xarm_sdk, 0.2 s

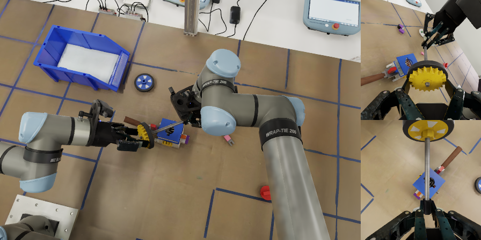R 505 -90 202, -19 23 -96, 77 64 0, 19. L 401 34 243, 23 -76 -61, -49 -63 60, 78. Camera 256 -122 972, 30 7 -95, 22 -98 0
right.set_servo_cartesian([505.0, -90.2, 202.5, -179.8, -17.1, 129.4])
right.set_gripper_position(181)
left.set_servo_cartesian([400.8, 34.0, 243.4, 135.6, -30.8, -10.8])
left.set_gripper_position(755)

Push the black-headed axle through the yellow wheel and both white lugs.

right.set_servo_cartesian([505.1, -90.3, 202.5, -179.8, -17.1, 129.4])
right.set_gripper_position(3)
left.set_servo_cartesian([413.4, 18.5, 237.4, 135.6, -30.8, -10.8])
left.set_gripper_position(510)
